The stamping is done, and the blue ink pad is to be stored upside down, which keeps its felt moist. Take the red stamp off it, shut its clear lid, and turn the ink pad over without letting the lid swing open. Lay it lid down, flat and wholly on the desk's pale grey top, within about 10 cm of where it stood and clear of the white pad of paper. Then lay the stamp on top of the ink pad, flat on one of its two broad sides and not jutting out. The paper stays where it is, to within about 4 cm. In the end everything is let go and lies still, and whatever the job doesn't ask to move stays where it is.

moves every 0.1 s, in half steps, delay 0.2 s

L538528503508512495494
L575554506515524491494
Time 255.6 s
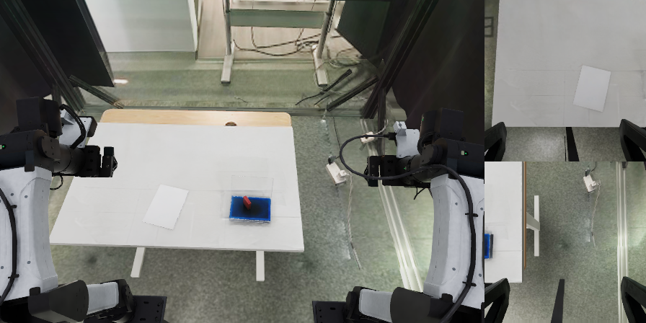C556 R591653344500590544600501499098 L414650347498587549600502501098

L607572508522534488492
L617558519533536483494
L616550530538536482491
L616550538539536480494
L620550540540536478492
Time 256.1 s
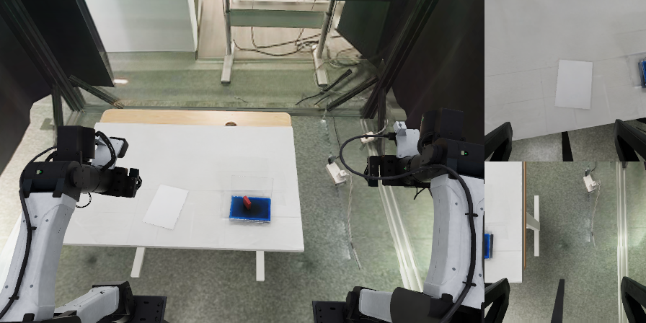C556 R591653344500590544600501499098 L429666344511585551598498482087

L622548539540536476494
L624542537540536476491
L625538539541536474494
L625536539544536473492
L628536538542536472494
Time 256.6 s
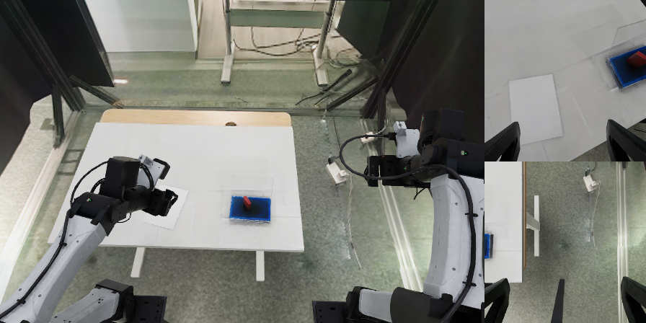C556 R591653344500590544600501499098 L452684346532576556590494457074

L629536536542536472491
L632532536543538471494
L632528536544538469492
L635522535544540469494
L624508533544538469493
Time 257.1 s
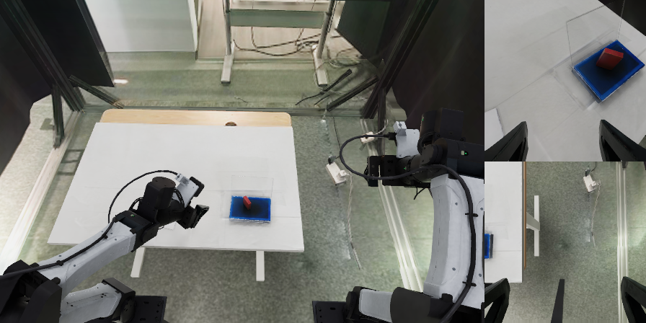C556 R591653344500590544600501499098 L474703347553565555576493435061

L615496529544536469500
L590478523540528471500
L572470518535524475500
L549460513529516481500
L531460511521512485500
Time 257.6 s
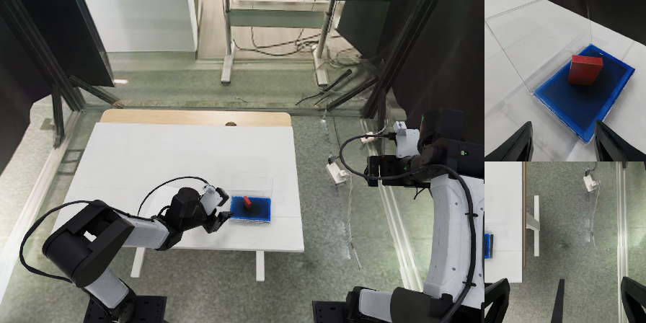C556 R591653344500590544600501499098 L492716351569552551562495422054

L522464507517508489500
L518472505513508492500
L515478503509506494500
L514482500508506495500
L512486500505506496500
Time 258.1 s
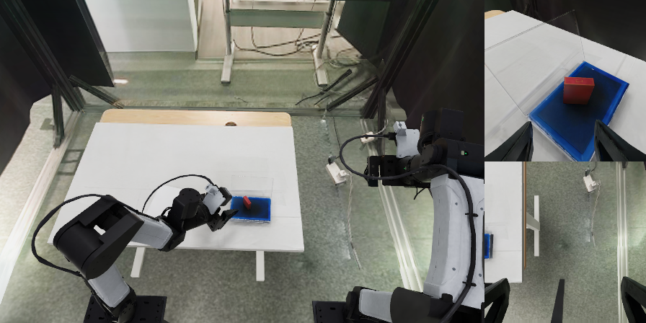C556 R591653344500590544600501499098 L496713352573544552559498419054

L509490501504504498500
L506492502
L503496502
hold
hold
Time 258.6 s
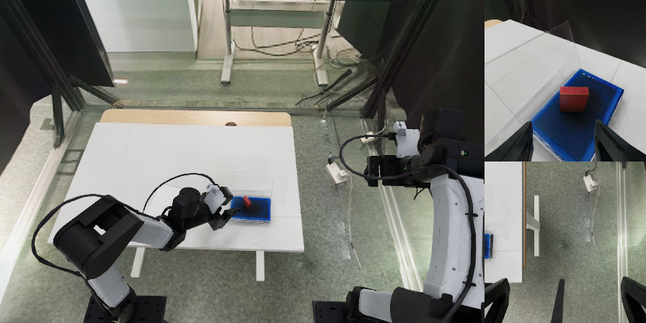C556 R591653344500590544600501499098 L497711352575541552557499418054

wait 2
L519510500
L535516501
L534518503
L526514512
L517508521501494498500
L518506524499494497500
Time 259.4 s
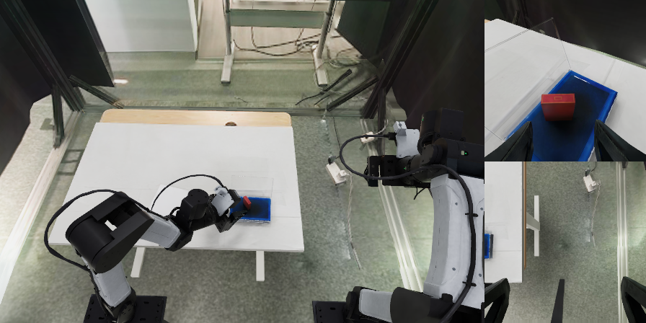C556 R591653344500590544600501499098 L503713351577542549554500416054

L514508519499494497500
L512508515499494497500
L510508514498494499500
L509508515498492499500
L508506517498492499500
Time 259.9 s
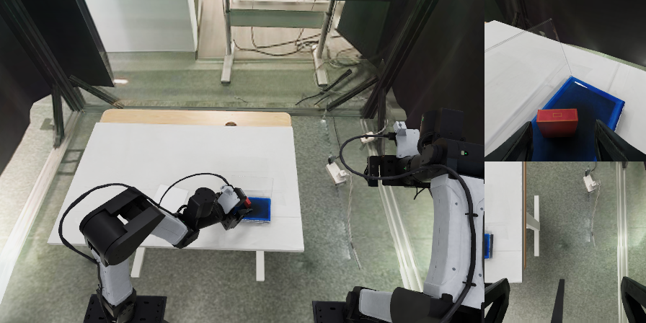C556 R591653344500590544600501499098 L507715354577541549553500415054

L506508513498494499500
L501508510498494499495
L497504508498494499495
L496502507498494499493
L496502507498494499493
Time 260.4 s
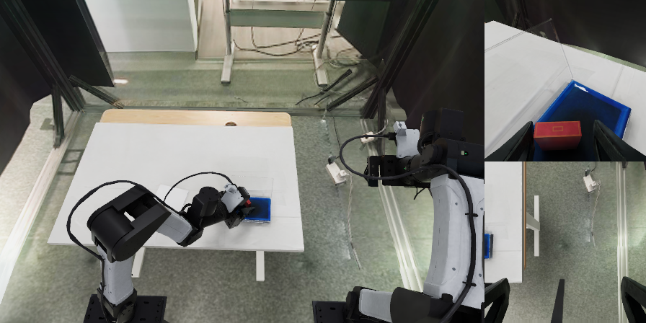C556 R591653344500590544600501499098 L509716355577541549554501416051

L496502507498494499493
L496502507498494499493
L497502505498494499493
L498502503498496499493
L499502502498498499493
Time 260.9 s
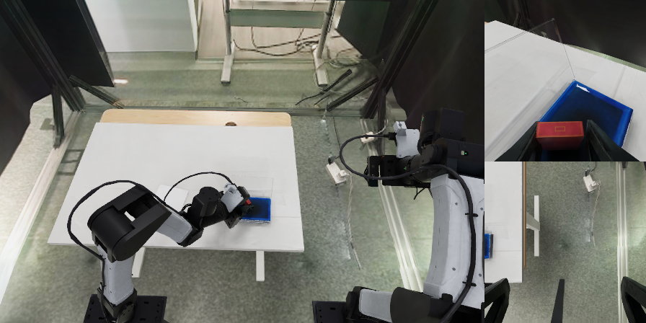C556 R591653344500590544600501499098 L509716356576540550555500416038

L500500500498500499493
L500500500500500500493
L500500500500500500493
L498500499500500500495
L500500500500500500506
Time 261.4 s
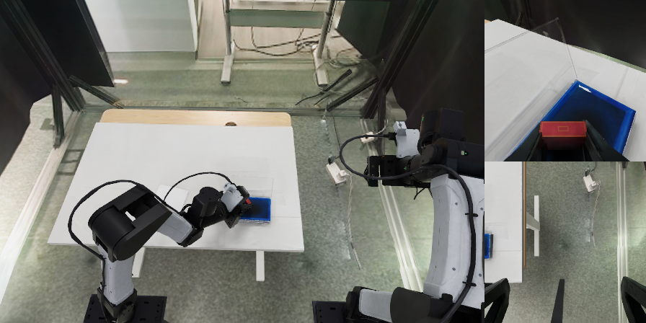C556 R591653344500590544600501499098 L509716356576540551556499417031

hold
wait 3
L490482493494508513500
L480462487486516525500
L468458479482522536500
L461462472481528540500
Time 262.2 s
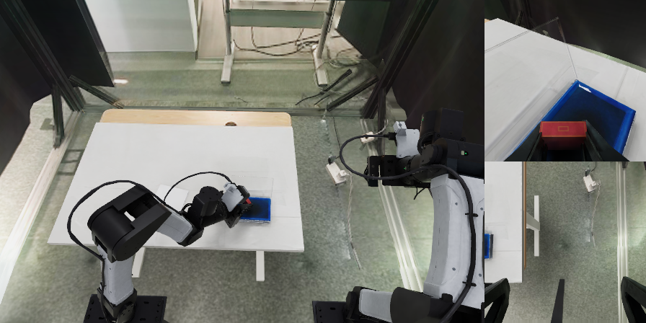C556 R591653344500590544600501499098 L509716356575543550555499417031

L452500459476530549500
L445534445471532555500
L441540440470532557500
L440528442472532554500
L439514446476534551500
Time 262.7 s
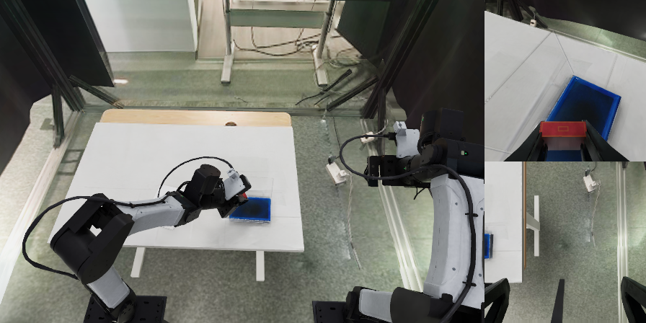C556 R591653344500590544600501499098 L504708355569562537544504410031

L439506446478534548500
L438506445478534548500
L436512444477532550500
L435520446478530552500
L436530449478528555500
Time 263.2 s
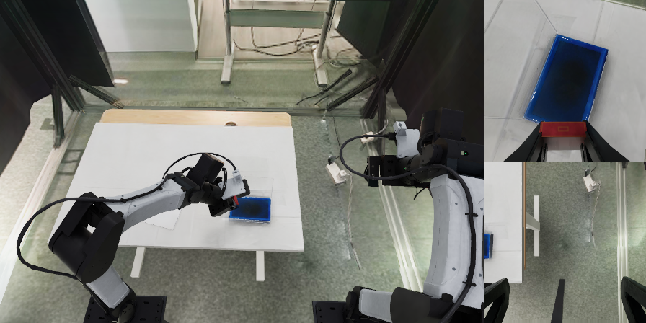C556 R591653344500590544600501499098 L497708351554582520527505404031

L437538450482528557500
L438536452486528558500
L444534454489530557500
L445532460492530557500
L445532464493528555500
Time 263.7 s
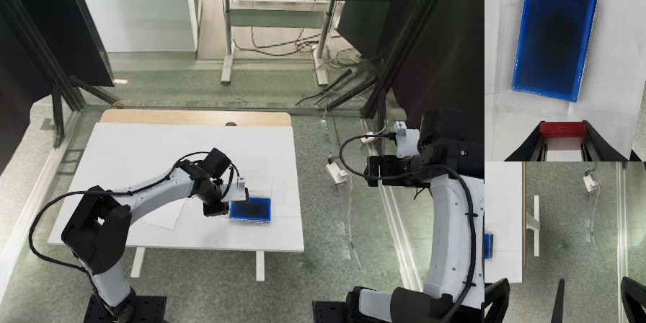C556 R591653344500590544600501499098 L490711347530595508512505401031

L444530466495528556500
L445526467495528556500
L446524470495528556500
L446522470495528556500
L443522470495526556500
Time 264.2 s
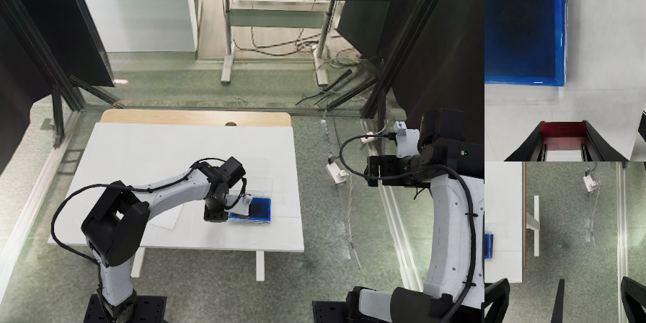C556 R591653344500590544600501499098 L486717344503600507494507400031

L450512474493520543500
L453510477492516538500
L456506479493514533500
L461508479493514533500
L463512476492512531500
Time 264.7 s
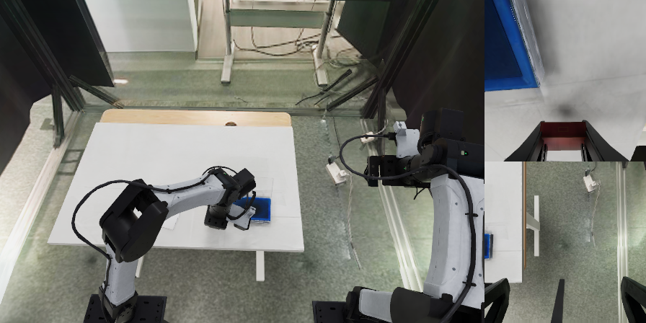C556 R591653344500590544600501499098 L482722342482598510481506402031

L465512477491510528500
L468506479492508523500
L468504479491508521500
L470504480490506520500
L471502479491506518500
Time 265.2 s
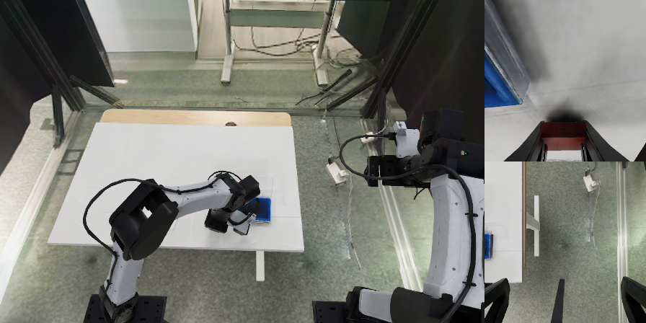C556 R591653344500590544600501499098 L481725342473595512475505403031

L473500480489504517500
L473498480490504515500
L473498480489504514500
L473498480489504514500
L473498480489504514500
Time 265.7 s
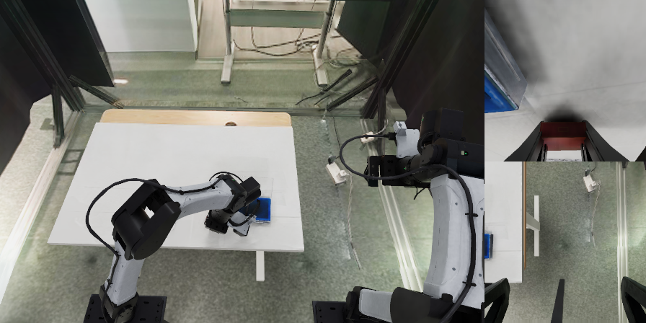C556 R591653344500590544600501499098 L480726342471595513474505404031

L474498481490502512500
L478498483491502511500
L484498487495502508500
L491498492
L495498497
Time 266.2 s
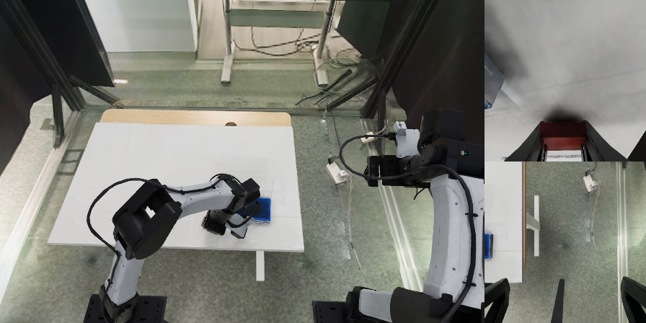C556 R591653344500590544600501499098 L478726340467594510473501404031

hold
hold
hold
hold
L503500499501500498519
L503500499501500498519
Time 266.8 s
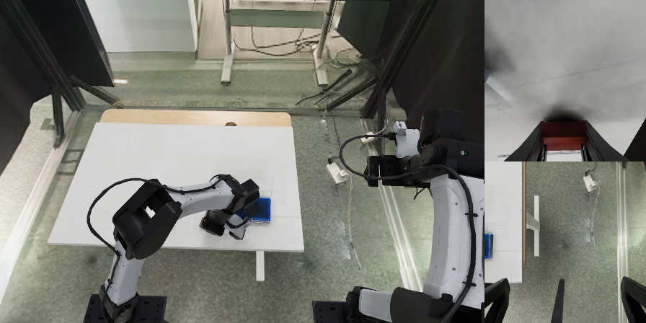C556 R591653344500590544600501499098 L477725339465593509472499404031

L501500498501500498512
L500500500
hold
hold
L503476502499496490500
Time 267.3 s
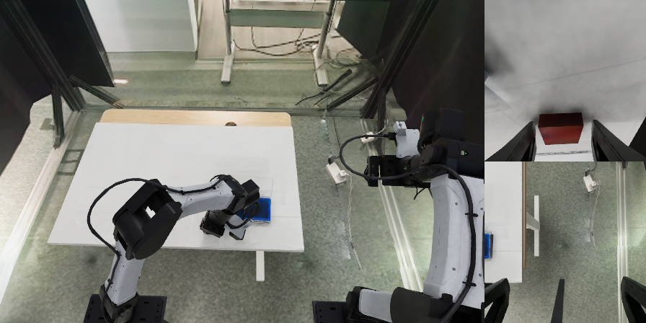C556 R591653344500590544600501499098 L477726339465593509472499404049

L505450503498496482500
L517430511497494472500
L528418516494492465500
L551422531491490458500
L571430541490490453500
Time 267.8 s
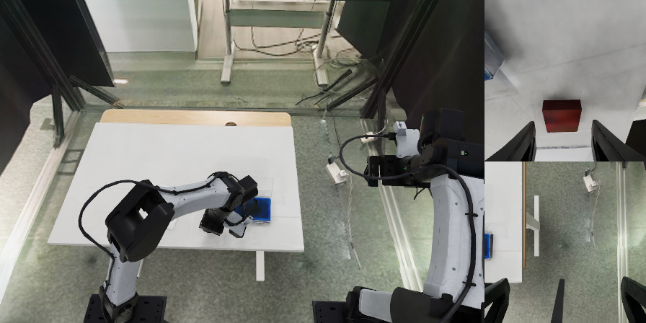C556 R591653344500590544600501499098 L478721340471595509473501404049

L583436545488490449488
L588444545485490450488
L590454544482492450480
L591460543481492449486
L590460544482492448479
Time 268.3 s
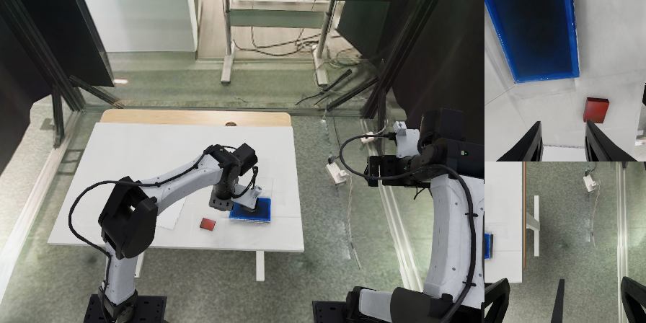C556 R591653344500590544600501499098 L491707350499600507481507402035

L593454548483490446486
L585458560483490446488
L576466571483490446495
L554480583483490449500
L538490592484490451500
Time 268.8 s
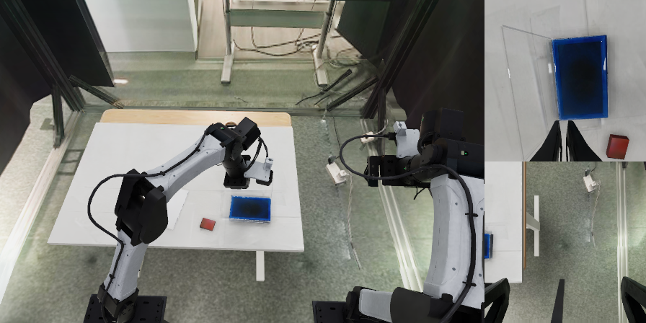C556 R591653344500590544600501499098 L506699360525597502487505401008

L528494578486492460500
L524492559489496466500
L521490526492500476500
L519488508495502482500
L520488499495504485500
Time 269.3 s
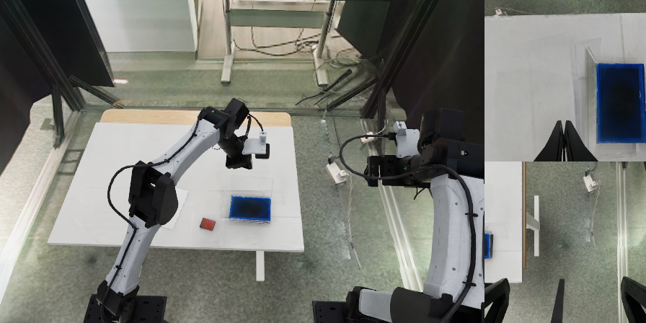C556 R591653344500590544600501499098 L510699378547588499496501400004

L516488501496502488500
L516490501498502489500
L515490503499502490500
L512494503498502492500
L510496507500500493500
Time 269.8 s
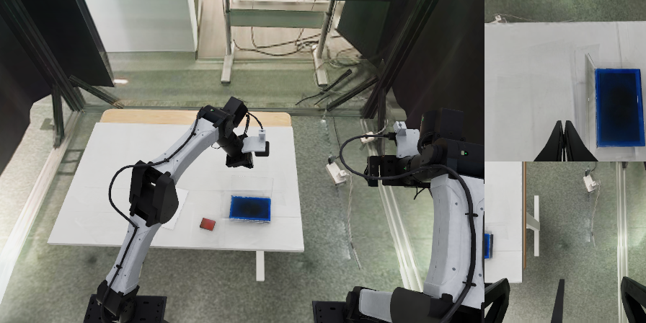C556 R591653344500590544600501499098 L511698378551586496496498400004

L506498506
hold
hold
hold
L498504499
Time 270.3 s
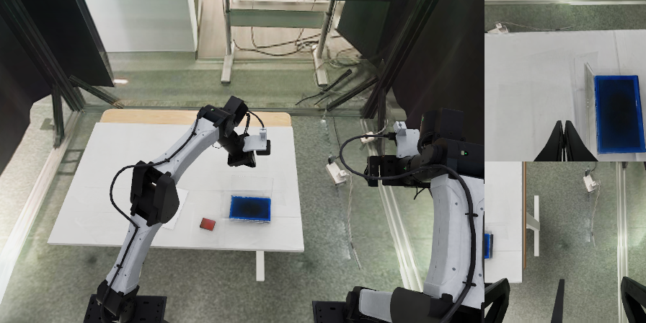C556 R591653344500590544600501499098 L513697379554584496495498400004

L498504499
L497504498
hold
hold
hold
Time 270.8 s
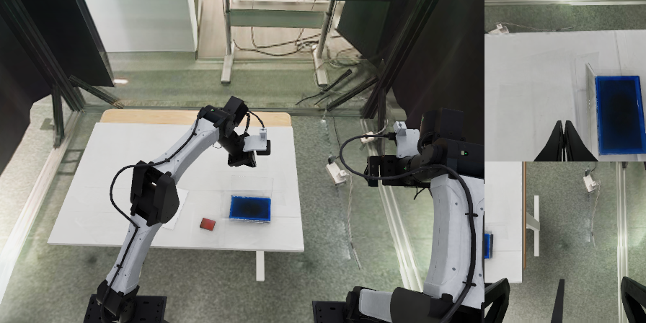C556 R591653344500590544600501499098 L513698379554584496495499400004

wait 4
L499496502
hold
L500496500
L499522494
L497546491502502501500
L498554484
L504538491509502497500
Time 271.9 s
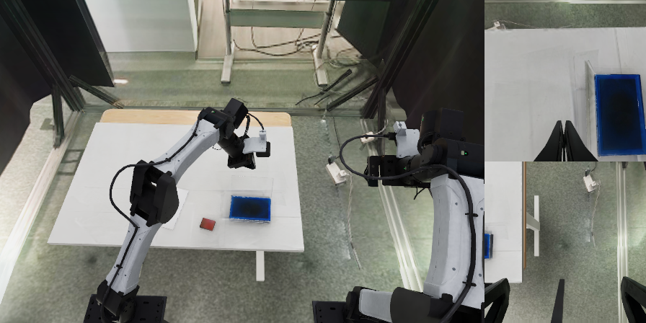C556 R591653344500590544600501499098 L512701377553585494495496400004

L507504485513502494500
L510482478514502493500
L511466464514502493500
L511464454513502494500
L507472445510500495500
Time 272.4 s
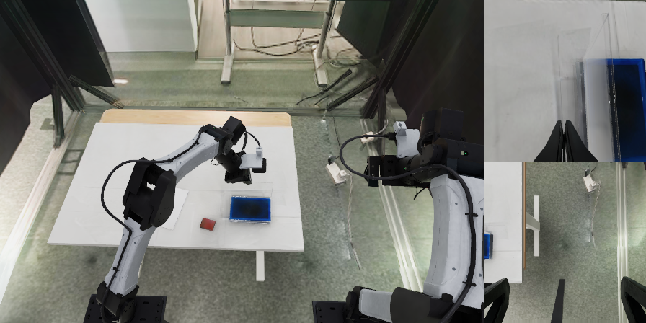C556 R591653344500590544600501499098 L510712371551585491494493400004

L507484442509500497500
L504502443509498497500
L504512450509498497500
L505510470509498497500
L509510487509498497500
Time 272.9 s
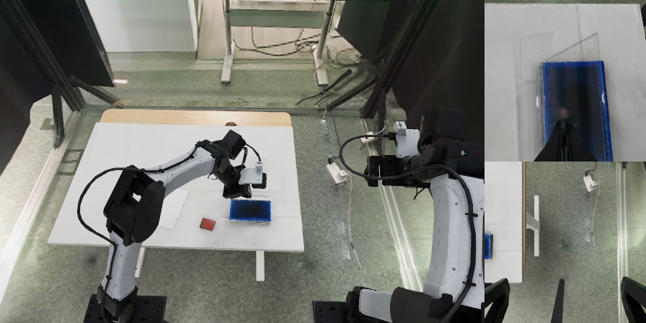C556 R591653344500590544600501499098 L509711356552585491493494400004

L510510495510498495500
L507514490509498497500
L505508492509500497500
L509502497509500497500
L509498504509500497500
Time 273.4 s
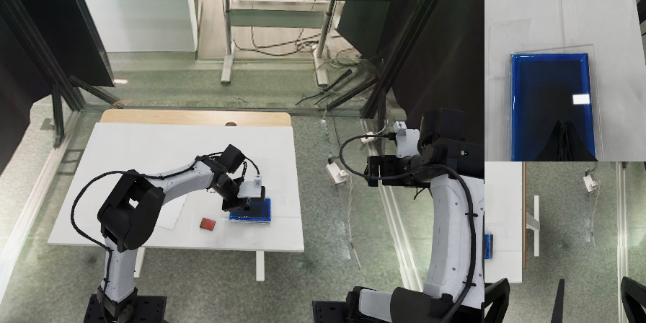C556 R591653344500590544600501499098 L509718350552585492494494400004

L508500503509500497500
L507502500508500498500
L506504499508500498500
L504502501508500498500
L503506499
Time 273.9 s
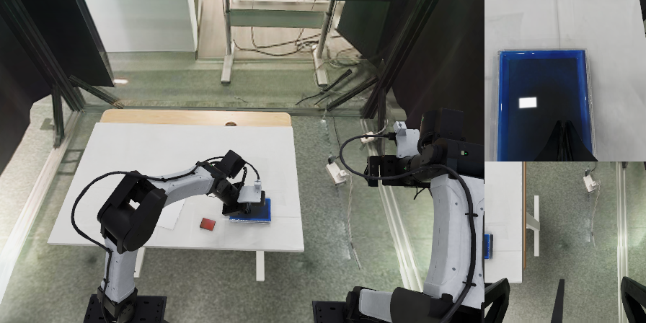C556 R591653344500590544600501499098 L509720349553585493494496400004

L503504499
L501504498
L501504498
L499504497
L499504497
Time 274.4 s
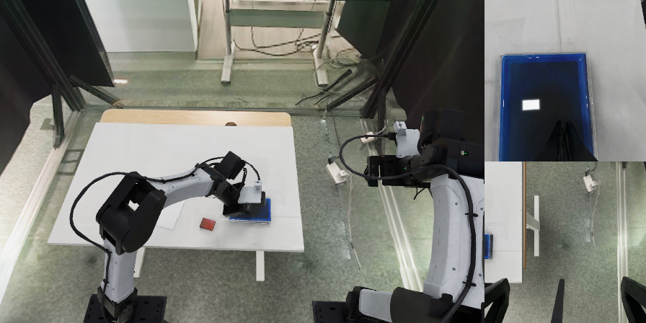C556 R591653344500590544600501499098 L510720349554584495494498400004

L499504497
L498504499
L497504498
L497504498
L497504498
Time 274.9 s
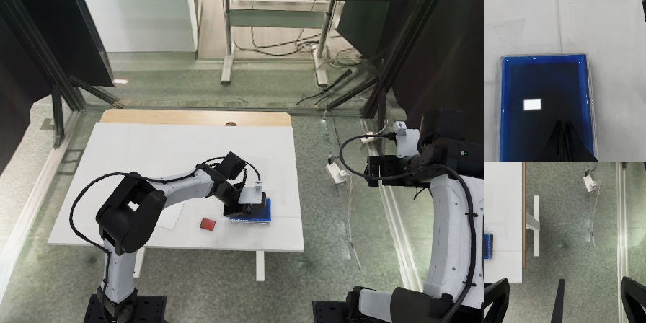C556 R591653344500590544600501499098 L510720349554584496493499400004

L497504498
L497504498
L497504498
L497504498
L497504498
L497504498
L497504498
L497504498
L497504498
L497504498
L498504499
L497504498
L498504499
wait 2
L498488499
L500472500
L490464508493498488540
L482458517489498473540
L476460530486498460540
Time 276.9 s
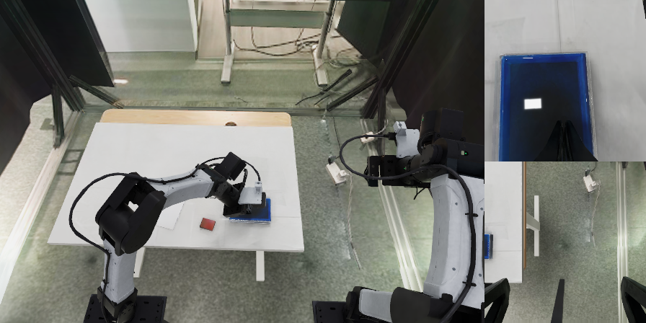C556 R591653344500590544600501499098 L510720348553585495493498400013

L469460544485496450530
L472462546489498447538
L480468542492502447524
L494472532496506455517
L504476524497508460508
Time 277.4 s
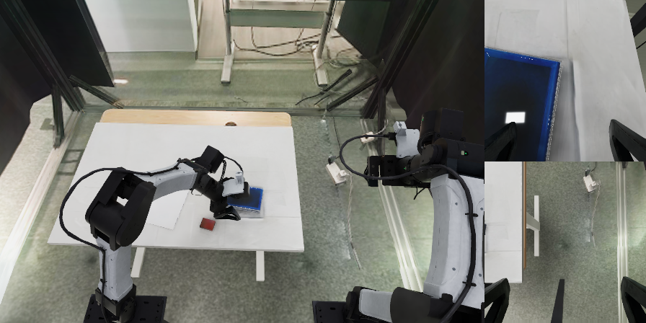C556 R591653344500590544600501499098 L500718352567574488499485401085

L512478515501508469505
L514480511504506476500
L515482510505506482500
L514482511505506484500
L514482511505504484500
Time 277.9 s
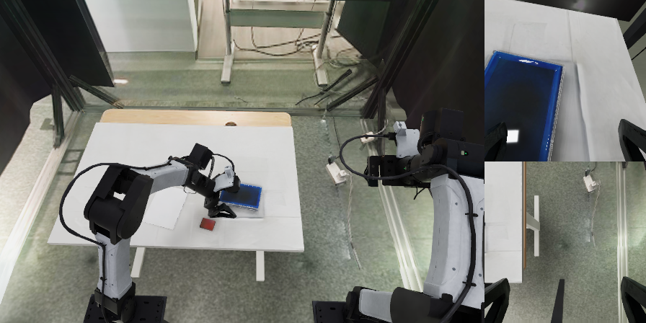C556 R591653344500590544600501499098 L498717354576564486497482402097

L514482511505504484500
L511482512504504486500
L508484510504502491500
L506486509504502493500
L506488509505502496500
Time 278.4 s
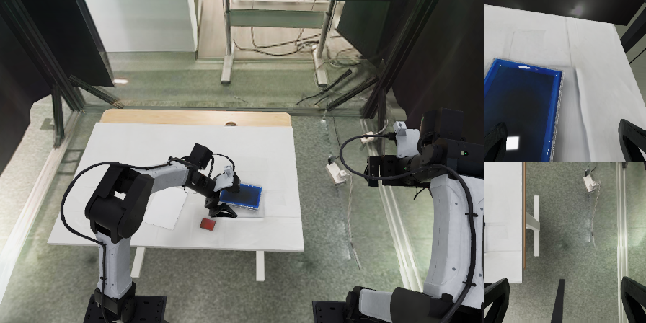C556 R591653344500590544600501499098 L499717355578561485495483402097

L505490508
L503494507
hold
hold
hold
